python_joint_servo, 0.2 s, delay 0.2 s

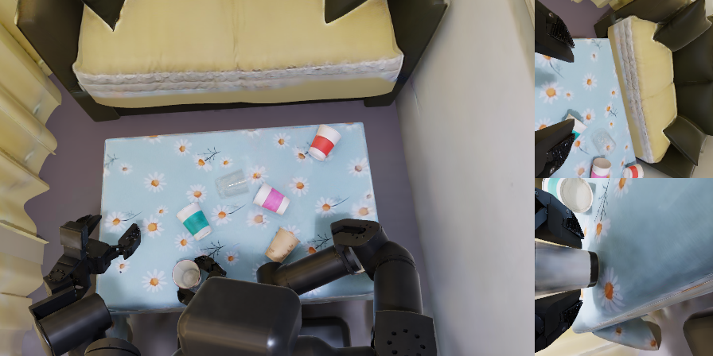R joints -56 -14 117 -102 110 -7 44, 250 193 26, 39 66 -64, -86 51 0, 63. L joints 19 11 27 -153 -12 72 -56, 373 321 234, 77 -25 -59, -31 -95 1, 82. Camera 73 -36 1298, 33 -1 -94, -7 -100 -1
right.servo_j([-0.982, -0.250, 2.040, -1.776, 1.926, -0.123, 0.762])
right.gripper.move(0.063)
left.servo_j([0.329, 0.193, 0.478, -2.677, -0.210, 1.265, -0.972])
left.gripper.move(0.082)

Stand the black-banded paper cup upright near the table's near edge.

right.servo_j([-0.937, -0.255, 2.006, -1.748, 1.973, -0.150, 0.737])
right.gripper.move(0.057)
